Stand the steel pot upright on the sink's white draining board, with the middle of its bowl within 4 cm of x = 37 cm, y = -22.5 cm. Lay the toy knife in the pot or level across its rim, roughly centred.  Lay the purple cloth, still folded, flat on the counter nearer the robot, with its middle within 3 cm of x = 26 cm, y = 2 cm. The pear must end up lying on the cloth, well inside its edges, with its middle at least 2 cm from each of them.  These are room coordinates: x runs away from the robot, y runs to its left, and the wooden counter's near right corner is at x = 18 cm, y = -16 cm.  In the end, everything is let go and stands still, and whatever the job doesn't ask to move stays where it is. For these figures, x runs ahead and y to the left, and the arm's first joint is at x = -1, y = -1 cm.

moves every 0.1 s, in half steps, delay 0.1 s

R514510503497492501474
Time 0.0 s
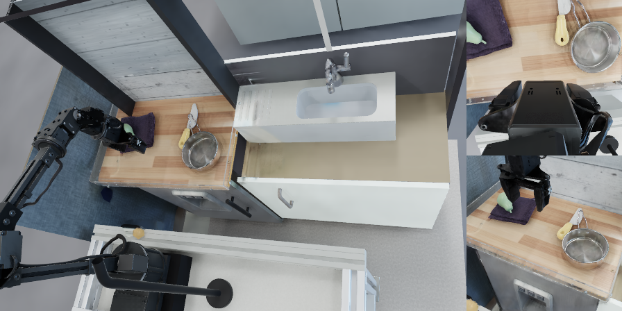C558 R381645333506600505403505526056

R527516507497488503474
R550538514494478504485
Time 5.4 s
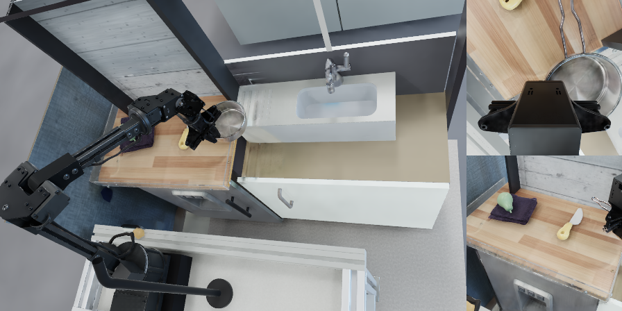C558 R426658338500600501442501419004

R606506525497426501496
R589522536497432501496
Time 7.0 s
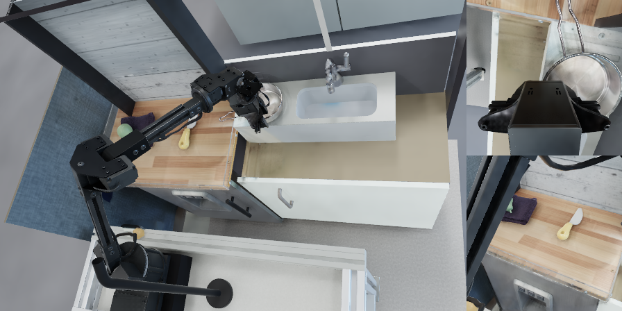C558 R449667348500600501502501400029

R503502499
hold
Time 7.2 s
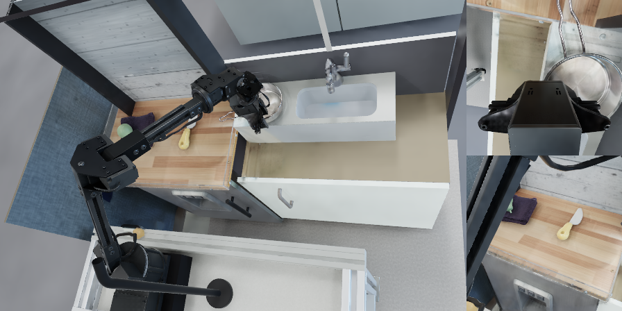C558 R449667348500600501502501400029

hold
hold
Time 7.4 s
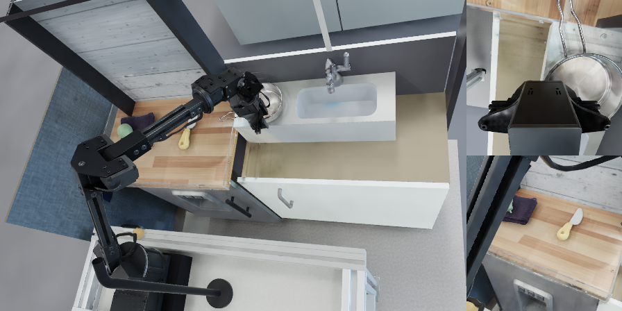C558 R449667347500600500502500400029

R499480502
R500460500
R492438499500504500500
R482420502500506500500
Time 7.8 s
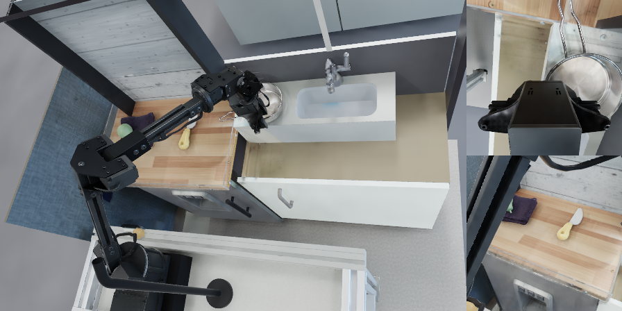C558 R449665347499600499502500400029

R454438503503536499517
R432466506503566499517
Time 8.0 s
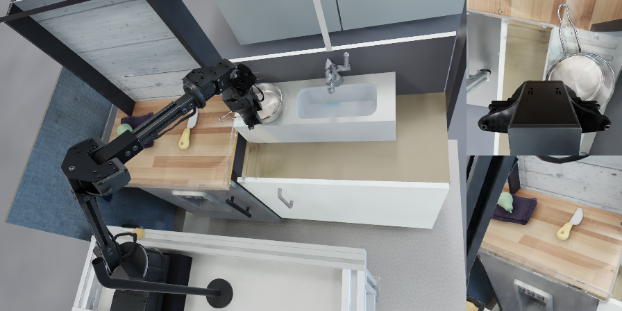C558 R448658346499600500495500400033

R416486502500574500510
R411496511501572498500
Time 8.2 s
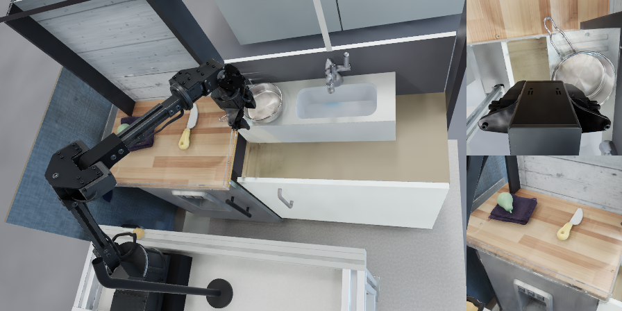C558 R442656345499600499466499406045

R410498509500572500500
R411496507500570500500
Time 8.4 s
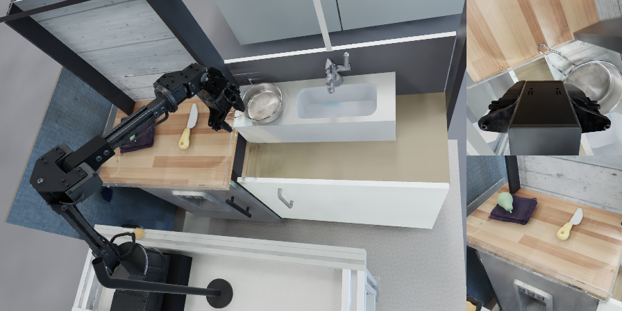C558 R434656346499600499441499419046

R413498507501572498500
R411498507501570498500
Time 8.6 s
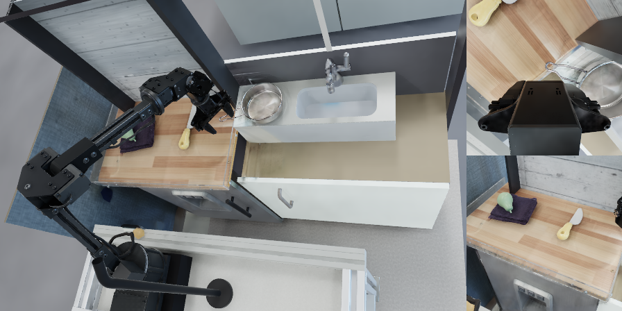C558 R426657346499600499420498440046

R411498507503570499500
R411498507503572499500
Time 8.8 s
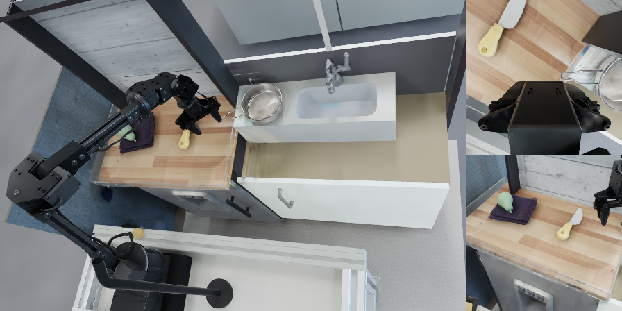C558 R418657346499600499406498465046

R411502505501572498500
R411506505500570500500
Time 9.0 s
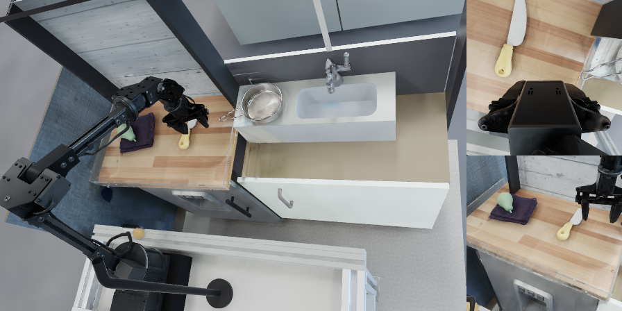C558 R410658346499600499400499494046

R420524504500548500500
R431538503501526498500
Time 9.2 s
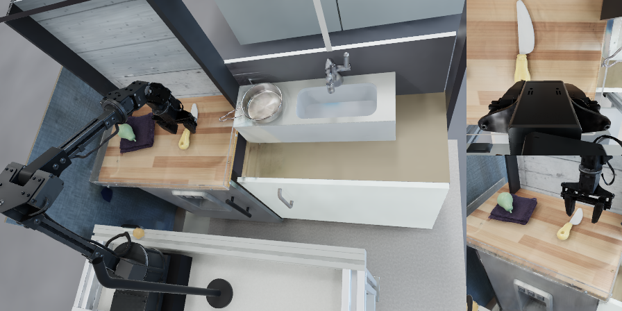C558 R403659347499600499402499518046

R456544499500510500500
R477542498
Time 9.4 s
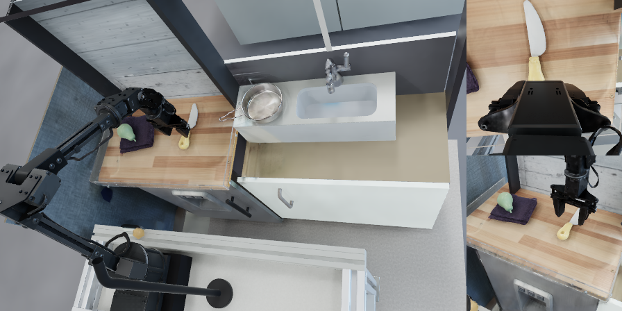C558 R397662348499600501404499526046

R492526497
R495512496
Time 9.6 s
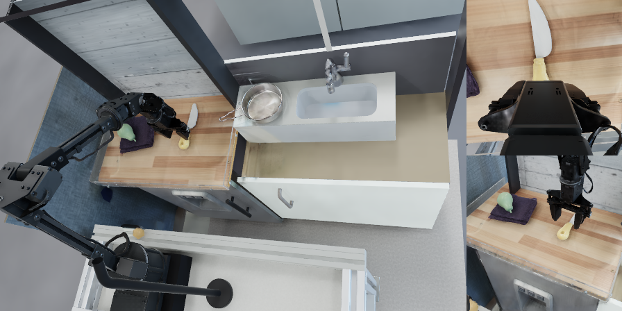C558 R396666348499600501404499526046

R496502501
R496502499
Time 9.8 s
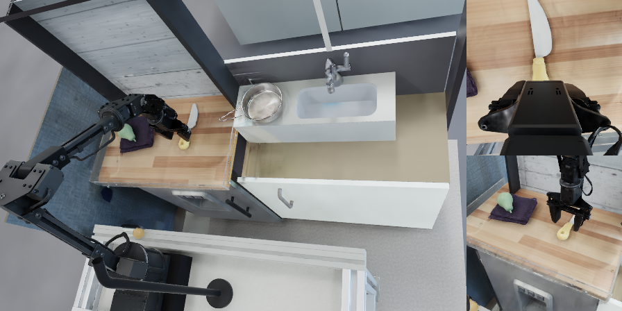C558 R396666347499600501404499526046

R496502499
R496502501
R496502499
hold
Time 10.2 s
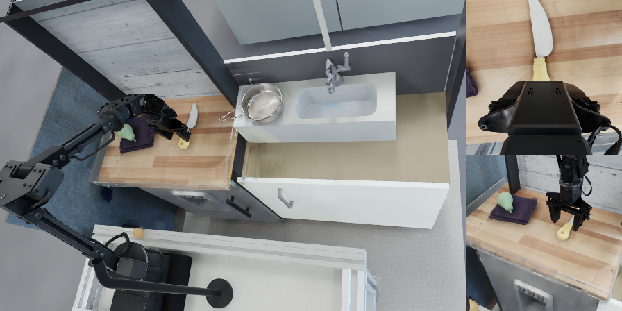C558 R396666347499600501404499526046

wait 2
R496514499
R492526497
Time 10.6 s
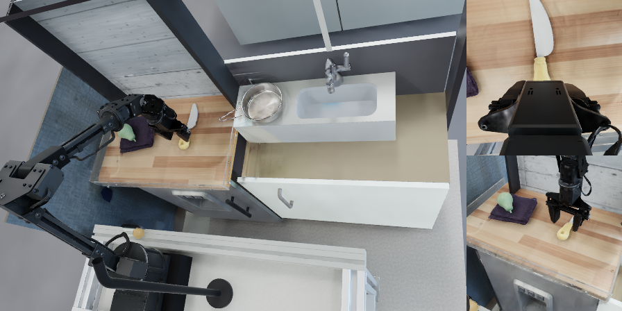C558 R396667347499600501404499526046

R493536495
R495540496
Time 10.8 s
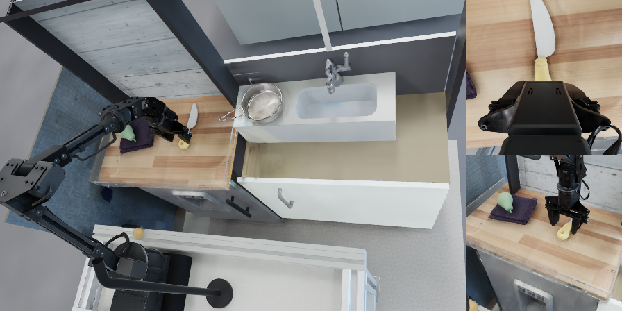C558 R395670347500600501404499526046

R497530497
R499520497
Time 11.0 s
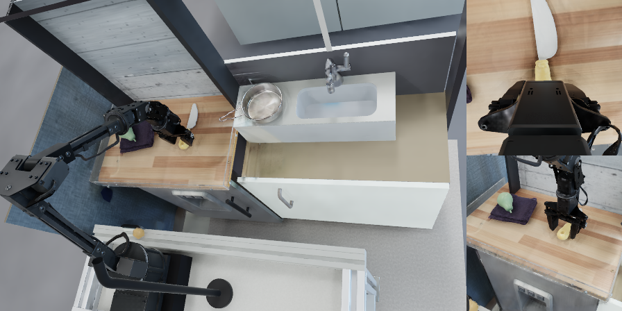C558 R395673347500600501403499526046

R500508500500500500460
R500502500500500500460
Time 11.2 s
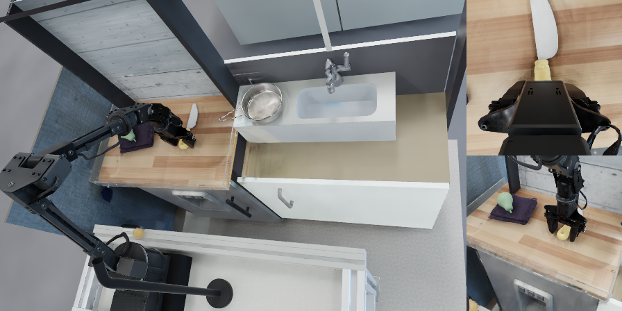C558 R395675347500600500403500526039

R500500500500500500467
R499500502500500500475
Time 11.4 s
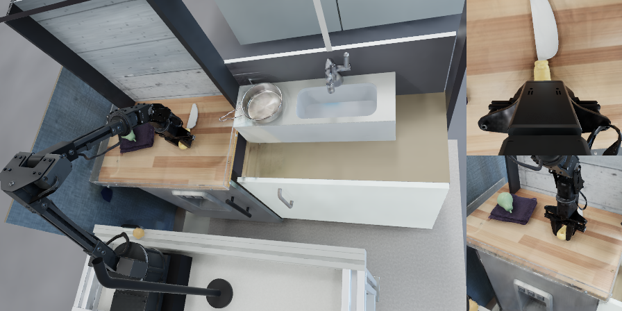C558 R395675347500600500403500526025

R500500500500500500475
R500500500500500500475
R499486502
R500472500
R500452500
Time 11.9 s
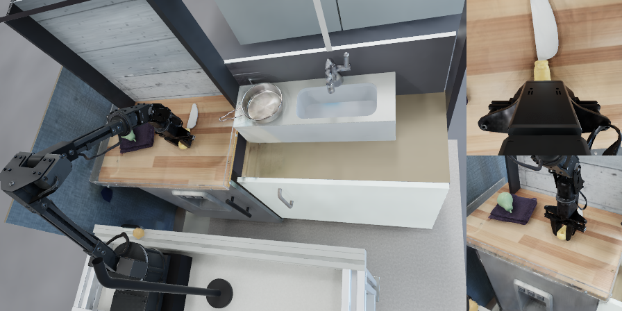C558 R395675347499600500404500526025

R499436502
R502438507
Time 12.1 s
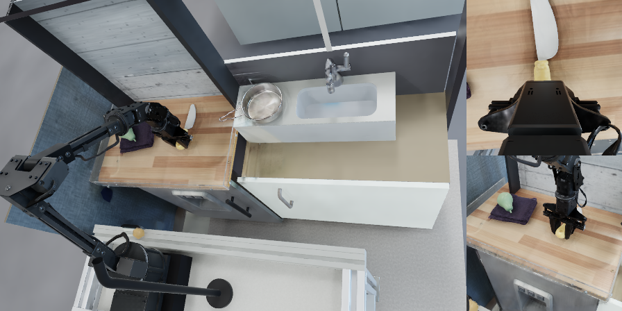C558 R394671346499600498404499526025

R502450507
R501472504
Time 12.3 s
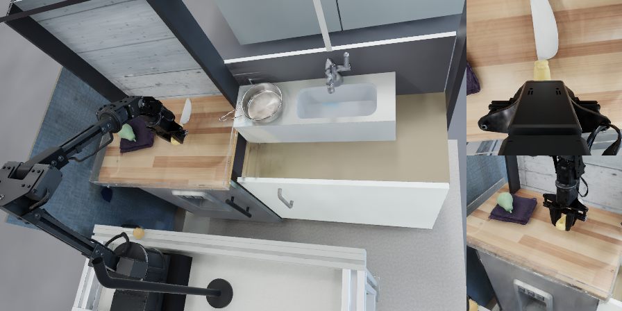C558 R394666346499600499404499526025

R501484503
R501490503
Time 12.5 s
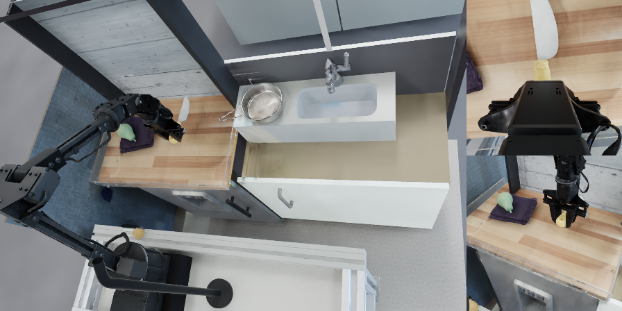C558 R394665346499600500404499526025

R499490502
R502492501
R502492501
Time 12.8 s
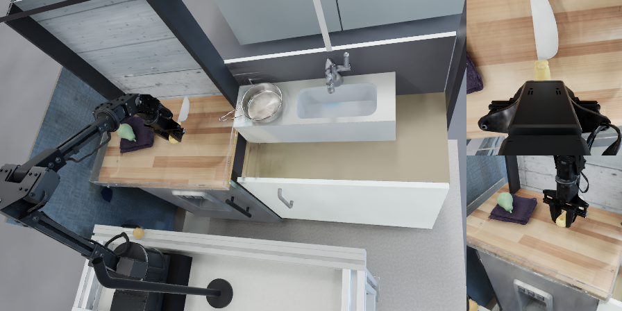C558 R394664346499600500404499527025

R501492503
R499494502
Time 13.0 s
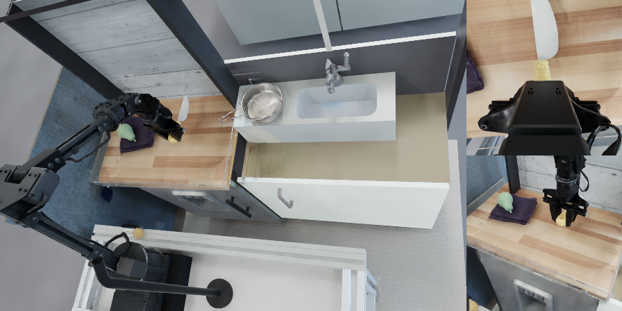C558 R394664347499600500404499527025

hold
hold
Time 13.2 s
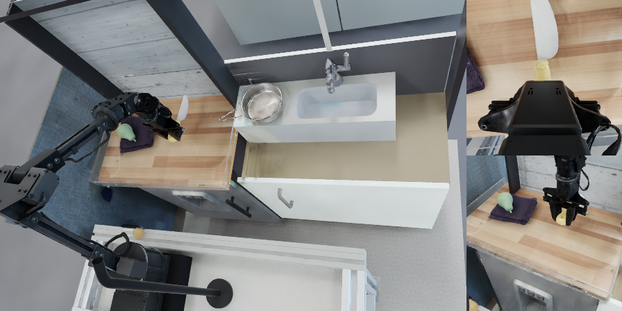C558 R394663347499600500404499527025

hold
R515496493500496500490
R530494487500492500490
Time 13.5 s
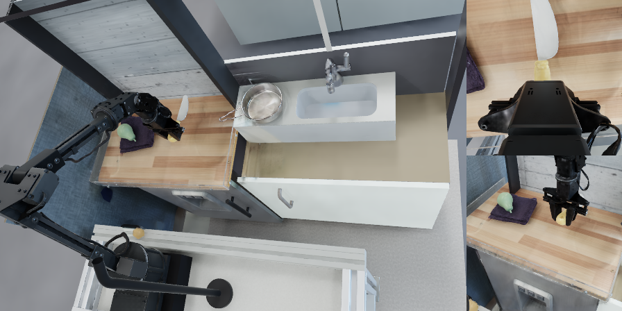C558 R394663347499600500404499526025

R556490473498486499490
R579490462498484499490
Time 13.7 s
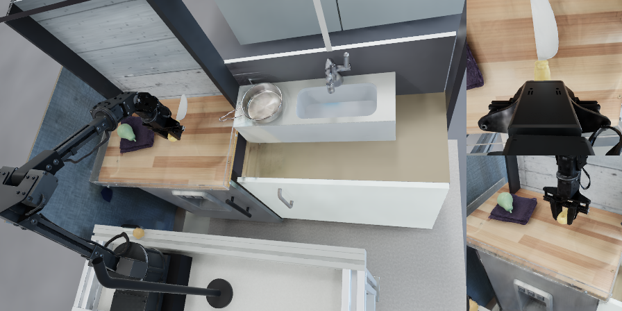C558 R396662346499600500402499520025

R604484452500480500490
R621482441499478502490
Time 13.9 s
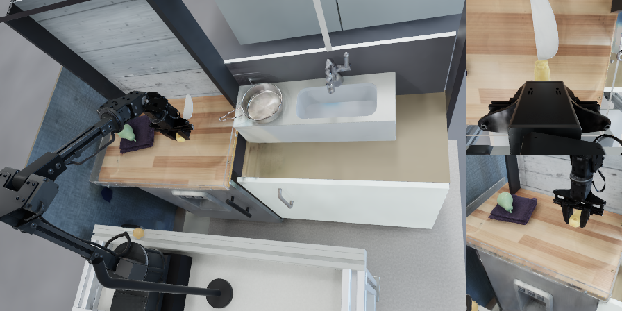C558 R404661343499600501401499511025

R629482441499480502490
R634480445500480500490
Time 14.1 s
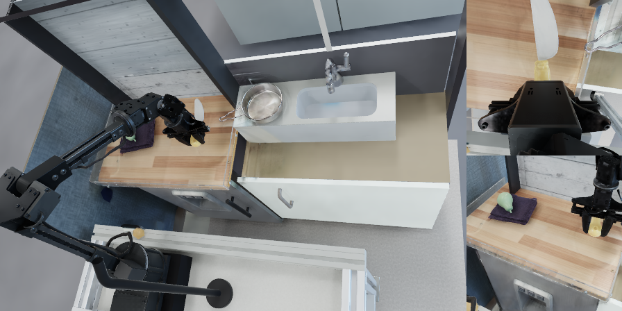C558 R415659338499600500400499499025

R633486466500478500490
R633492483497480501490
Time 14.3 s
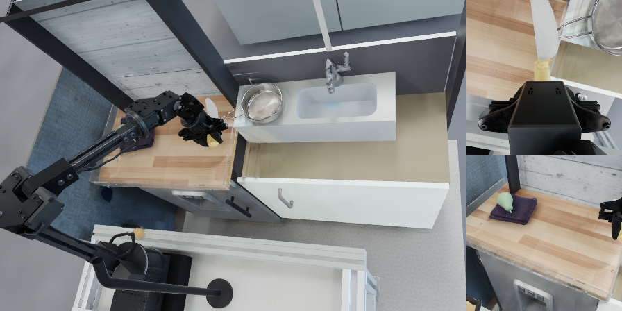C558 R428655334500600502401501488025

R616504520497480501490
R596510547497478501490
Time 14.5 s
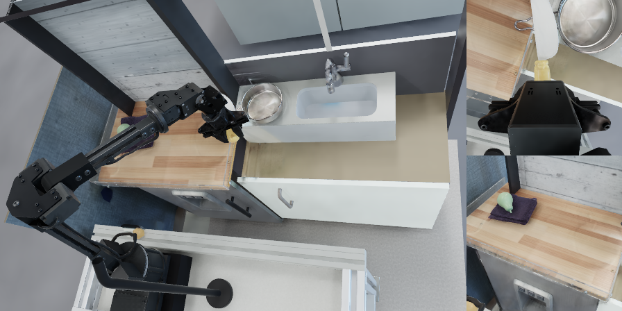C558 R440653335501600502402501480025

R566524559499480504490
R546536561499484504490
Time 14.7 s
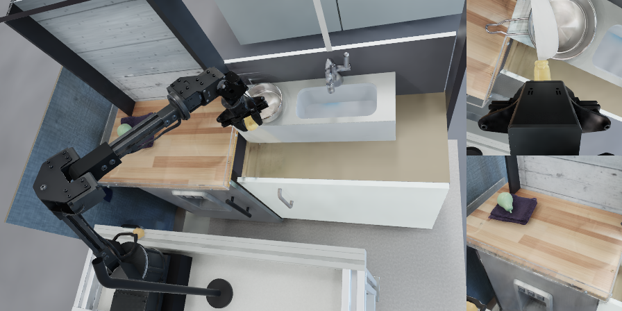C558 R449653340501600502404502473025

R523548538497490503490
R509558518
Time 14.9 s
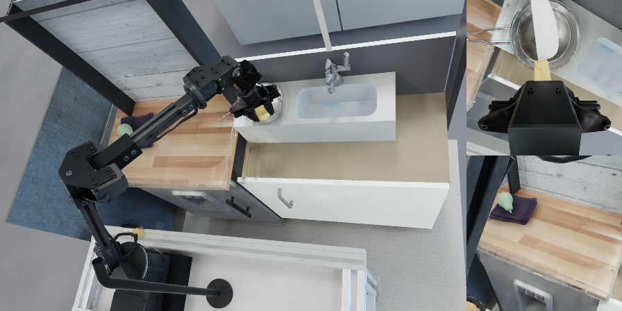C558 R454655345501600502405501469025

R500546506
R501530503
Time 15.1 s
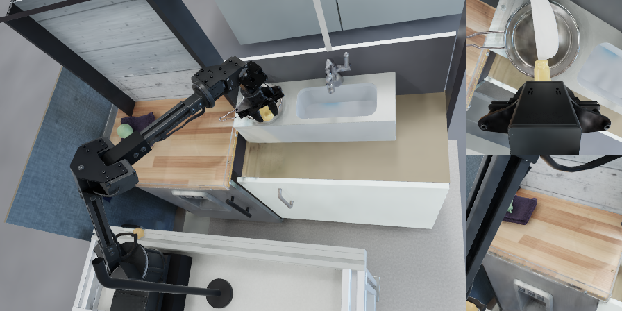C558 R454659346500600501405500468025

R500520500499500502519
R500514500499500502519
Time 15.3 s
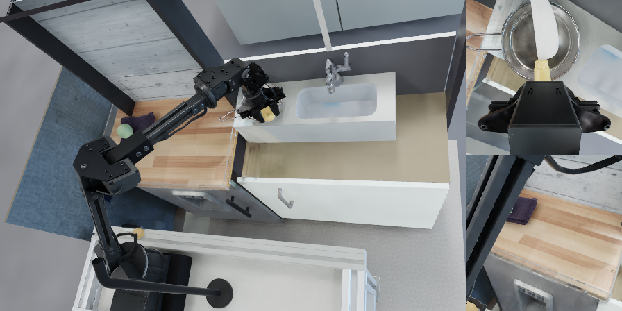C558 R454660346500600501405500468026

R501514498499500502516
R500512500
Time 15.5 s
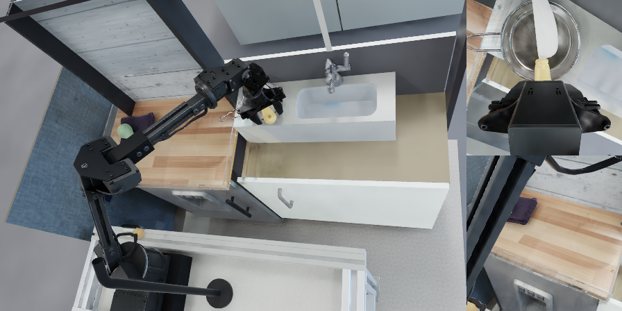C558 R454661346500600501405500468042

R500510500
R500510500
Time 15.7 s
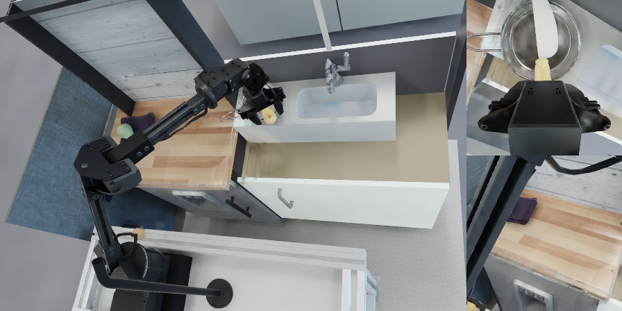C558 R454661346500600501405500468043

R500510500
R500506500
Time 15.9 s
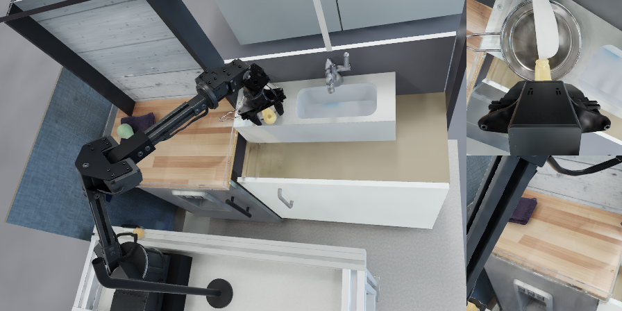C558 R454662346499600500405499468043

hold
hold
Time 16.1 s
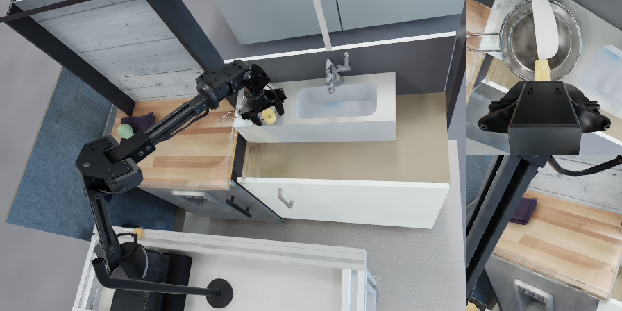C558 R454662346499600500405499468043

hold
R500480500
R500458500
R480442495
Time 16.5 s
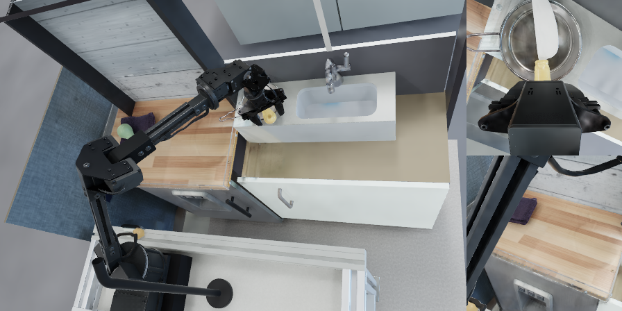C558 R454661346499600500405499468043

R462432495503502499500
R417448488503508497484
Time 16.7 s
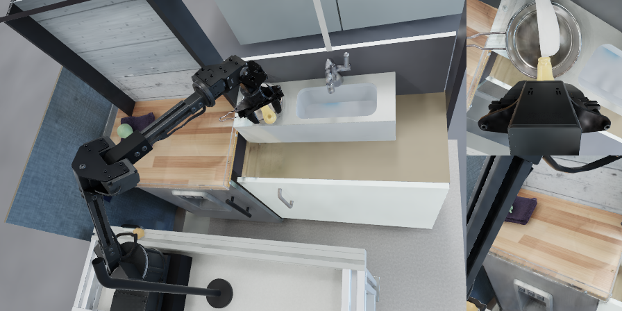C558 R453657346499600500405499467043

R379474483501512498484
R357492492501512498490
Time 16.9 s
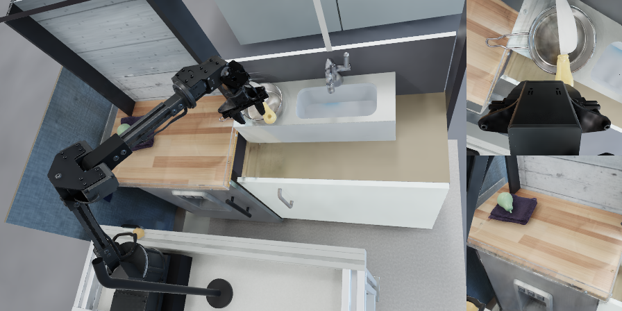C558 R444654343498600499404498472033

R353492501501510498500
R350496511503510499500
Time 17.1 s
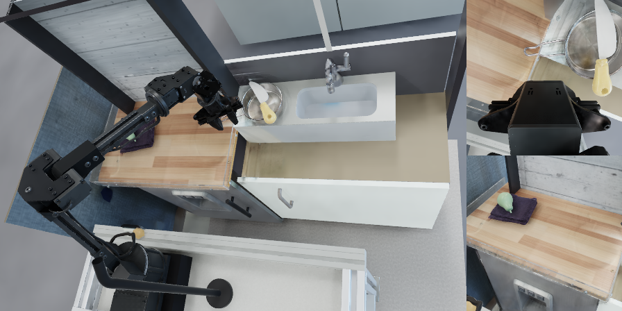C558 R430654343498600499403498477027

R348500516503510499500
R349502525503508499500
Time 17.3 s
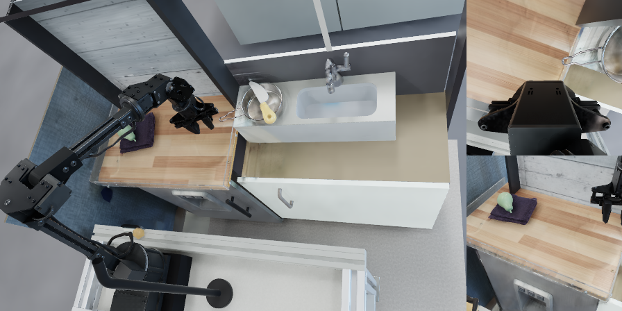C558 R416654343498600499401498484027

R348506527503508499500
R348510529502508501500
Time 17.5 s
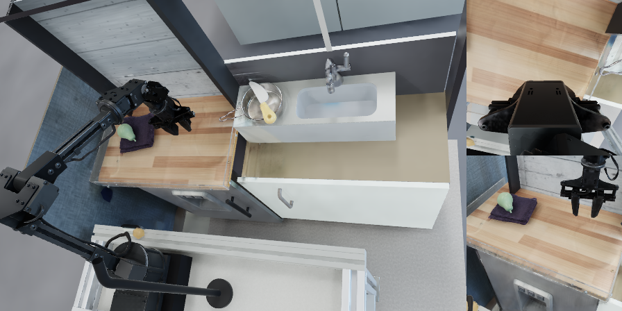C558 R402655346499600499401499489027

R346510526500506500500
R371524522500504500500
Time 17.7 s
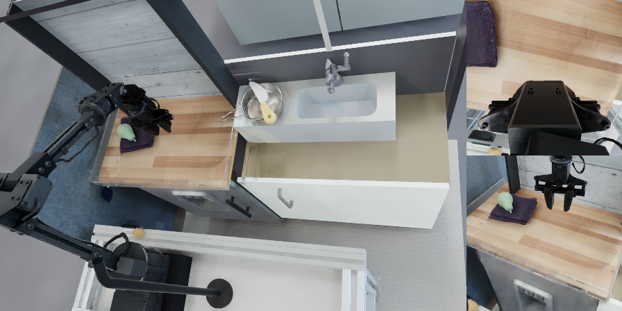C558 R388656348499600499400499495027

R391538521
R437546510
